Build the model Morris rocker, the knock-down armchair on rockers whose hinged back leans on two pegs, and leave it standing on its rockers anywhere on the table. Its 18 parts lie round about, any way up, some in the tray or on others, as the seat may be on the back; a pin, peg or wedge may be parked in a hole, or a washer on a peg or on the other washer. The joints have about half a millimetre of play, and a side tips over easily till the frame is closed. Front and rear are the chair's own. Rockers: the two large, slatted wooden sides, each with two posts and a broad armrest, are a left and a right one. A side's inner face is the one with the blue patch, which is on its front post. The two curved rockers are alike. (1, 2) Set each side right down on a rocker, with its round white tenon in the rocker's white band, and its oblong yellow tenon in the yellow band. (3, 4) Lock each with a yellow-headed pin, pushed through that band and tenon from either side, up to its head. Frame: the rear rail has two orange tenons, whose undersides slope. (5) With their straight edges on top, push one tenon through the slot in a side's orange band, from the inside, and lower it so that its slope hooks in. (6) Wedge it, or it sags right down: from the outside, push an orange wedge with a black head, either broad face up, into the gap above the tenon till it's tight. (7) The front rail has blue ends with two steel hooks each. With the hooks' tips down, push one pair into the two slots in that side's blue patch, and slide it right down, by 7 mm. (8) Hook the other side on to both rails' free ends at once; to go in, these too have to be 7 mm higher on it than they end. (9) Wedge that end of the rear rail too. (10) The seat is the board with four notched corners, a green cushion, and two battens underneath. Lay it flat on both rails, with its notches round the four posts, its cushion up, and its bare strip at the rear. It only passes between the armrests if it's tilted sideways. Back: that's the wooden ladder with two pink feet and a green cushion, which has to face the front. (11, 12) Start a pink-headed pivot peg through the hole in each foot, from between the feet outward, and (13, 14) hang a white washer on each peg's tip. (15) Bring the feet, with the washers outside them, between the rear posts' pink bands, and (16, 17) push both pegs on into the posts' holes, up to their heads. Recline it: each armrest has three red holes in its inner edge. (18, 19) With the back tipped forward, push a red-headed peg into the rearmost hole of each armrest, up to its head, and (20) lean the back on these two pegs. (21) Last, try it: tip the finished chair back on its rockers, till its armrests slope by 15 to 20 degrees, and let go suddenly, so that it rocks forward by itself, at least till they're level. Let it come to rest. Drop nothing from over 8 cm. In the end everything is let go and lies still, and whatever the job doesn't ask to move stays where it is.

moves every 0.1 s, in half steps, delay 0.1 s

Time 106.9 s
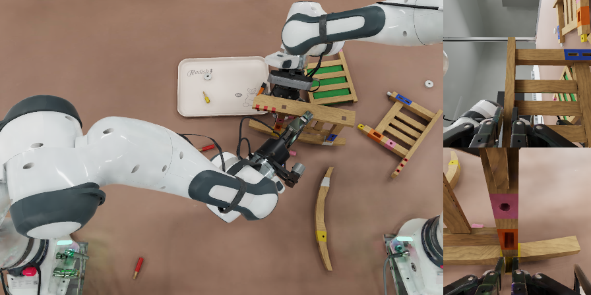C570 R539754360483570430402497522018e621634341 L554714350568499573501600501012e433623288

hold
R500498506
R500498506
R500498506
R500498506
R500498506
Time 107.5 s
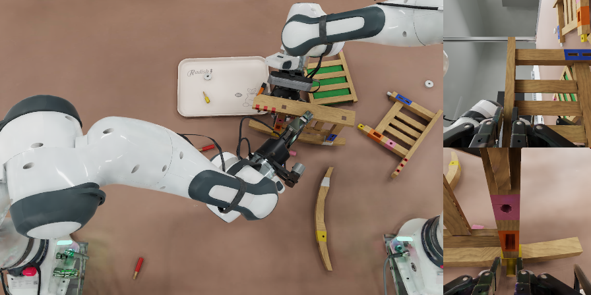C570 R539754360483569430402497522021e621634341 L554714350568499573501600501012e433623288

R500498506
R500498506
R500498506
R500498508
R500500508
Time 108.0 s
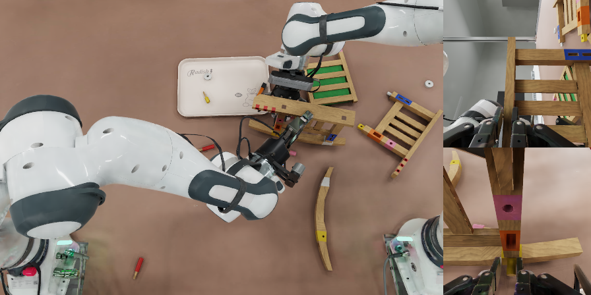C570 R539754360483570430402497521021e621634341 L554714350568499573501600501012e433623288

R500500512
R500500514
R502502516
R504502518
R504502518
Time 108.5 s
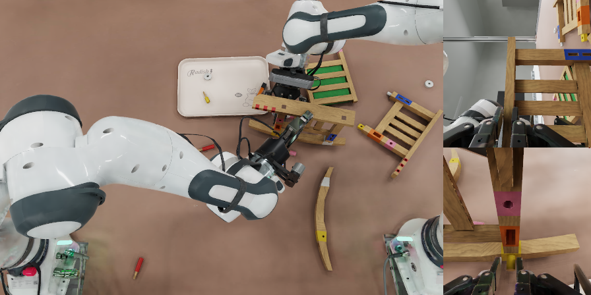C570 R540753362482570431402496522021e622634341 L554714350568499573501600501012e433623288

R504502518
R502506516
R502510516
R500516512
R498520510
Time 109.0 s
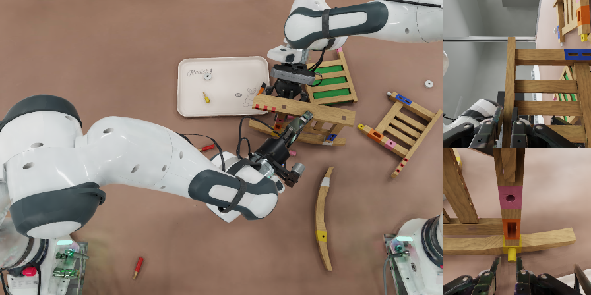C570 R541752365482571432403496522021e622634342 L554714350568499573501600501012e433623288

R496524506
R496528504
R494526504
R494524504
R494522504
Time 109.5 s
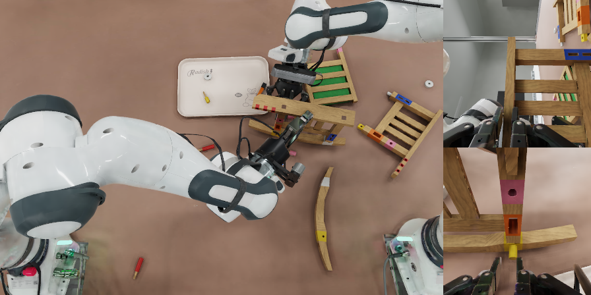C570 R541753365481570432403496522021e622635342 L554714350568499573501600501012e433623288

R494520504
R496518504
R496518504
R498516502
R500512502
